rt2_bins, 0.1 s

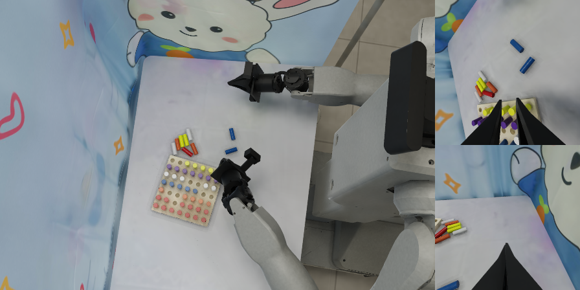R 436 -248 135, 91 0 -40, -1 -100 -1, 0. L 415 1 111, 26 -62 -74, -78 32 -54, 18. Camera 396 278 1399, 4 -25 -97, -99 -16 0

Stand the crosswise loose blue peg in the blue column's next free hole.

0 128 128 128 128 128 128 255 125 123 126 122 138 136 206
